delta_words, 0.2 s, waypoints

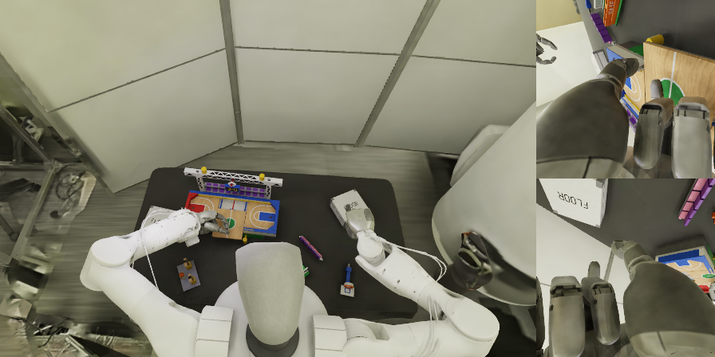R 333 1103 531, 9 86 50, -14 51 -85, 28, tips -50 -72 197, -46 -106 197, -28 -73 99, -8 -77 94, 10 -84 84. L -147 1217 525, 70 66 -28, -19 55 81, 26, tips -50 75 194, -47 109 192, -28 77 99, -7 79 94, 11 85 83. Camera 1320, 2 84 54, 100 -2 0

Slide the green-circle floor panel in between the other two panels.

R left 1 tipaway 0 open 1t500500500i501501499r500500500 L right 4 down 14 away 20 tipaway 24 cw 21 tipleft 10 open 3t500501500i500499500m500500500r500500500
